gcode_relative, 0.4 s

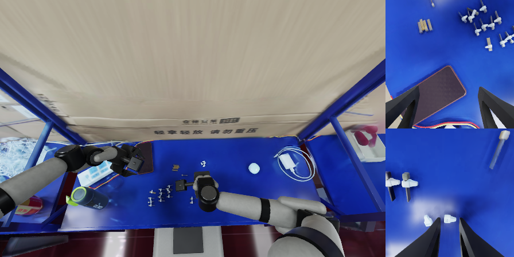R 293 -72 13, 0 0 -100, 100 4 0, 20. L 371 188 125, -4 -46 -88, -89 41 -18, 65. Camera 139 -16 800, 51 -3 -86, -3 -100 1

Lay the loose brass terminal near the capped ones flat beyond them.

T1 G91 G1 X7.1 Y15.6 Z23.0 A1.5 B0.5 C-1.1 S20.1
T2 G91 G1 X0.0 Y0.0 Z0.0 A0.0 B0.0 C0.0 S66.6
